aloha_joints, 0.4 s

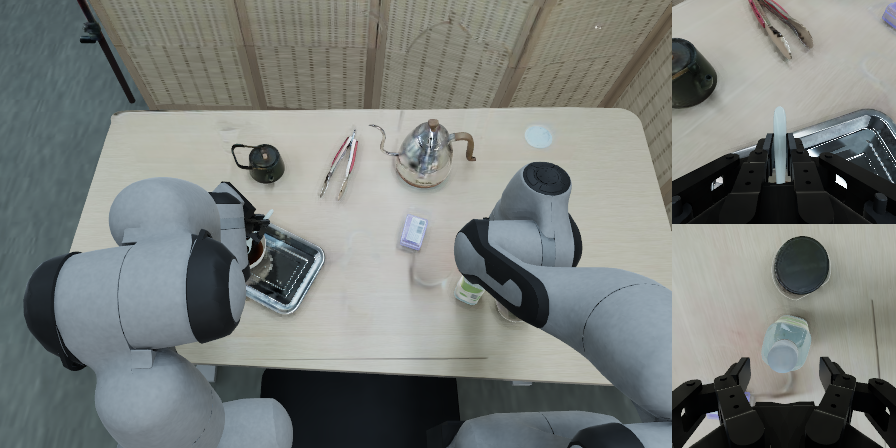R joints 2 -22 -4 -159 -3 138 57, 368 -255 178, 1 -1 -100, -98 18 -1, 62. L joints 12 9 -8 -144 -92 152 91, 497 244 90, 44 -45 -78, -72 -70 0, 11. Camera -32 53 1140, 45 1 -89, 2 -100 0
[0.210, 0.159, -0.134, -2.522, -1.598, 2.656, 1.580, 0.13, 0.039, -0.381, -0.067, -2.783, -0.044, 2.405, 0.987, 0.73]

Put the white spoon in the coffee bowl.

[0.210, 0.159, -0.134, -2.522, -1.598, 2.656, 1.580, 0.38, 0.034, -0.289, -0.070, -2.802, -0.043, 2.513, 0.980, 0.73]
